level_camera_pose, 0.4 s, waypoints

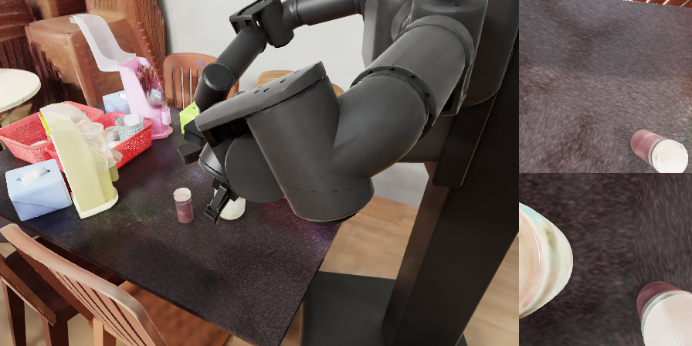R -80 613 808, 0 100 1, -53 0 85, 101. L -77 518 608, -30 94 16, 47 0 88, 96. Camera 700, 0 57 82, 100 0 0
R480653452500600501447500585101 L481629402470594516547500588096

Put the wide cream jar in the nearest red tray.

R479658452500600501447499585102
